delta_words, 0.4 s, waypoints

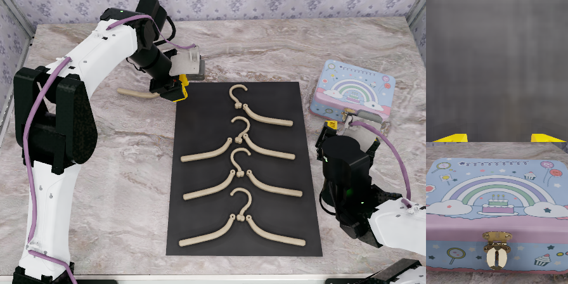R 274 599 319, 37 32 87, 92 -2 -38, 53. L -90 652 473, 46 89 2, -3 4 -100, 31. Camera 704, -2 90 44, 100 2 0

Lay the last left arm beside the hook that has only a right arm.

R right 0 open 1 L left 83 up 10 away 19 tipaway 3 ccw 2 tipleft 5 open 1
